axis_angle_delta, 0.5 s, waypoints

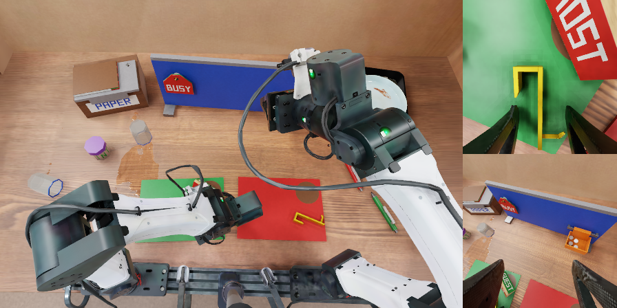R 305 -96 336, 72 33 -62, 33 -94 -12, 69. L 142 53 22, 22 13 -97, 51 -86 0, 48. Camera -47 1 799, 45 0 -89, 1 -100 1

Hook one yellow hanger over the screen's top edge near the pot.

right rotation: 0.31 -0.82 0.48 0.1; gripper: 6.9
left position: 0.0 0.0 -0.1; rotation: 0.45 0.23 -0.86 0.6; gripper: 0.5
